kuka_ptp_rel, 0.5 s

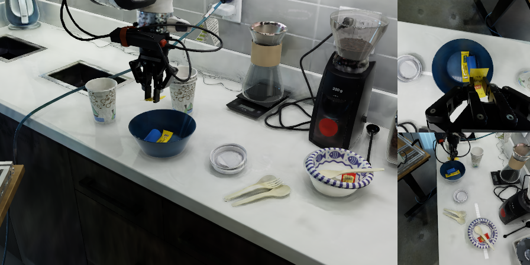R joints 7 8 23 -118 -10 117 -22, 476 241 135, -7 -15 -99, -85 52 -2, 23. Camera 532 -823 672, 5 85 -52, 100 -6 0

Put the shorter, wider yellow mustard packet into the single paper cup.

PTP_REL {A1 5.06, A2 1.47, A3 3.22, A4 3.06, A5 -0.14, A6 -7.24, A7 8.78}
GRIP(0.0)
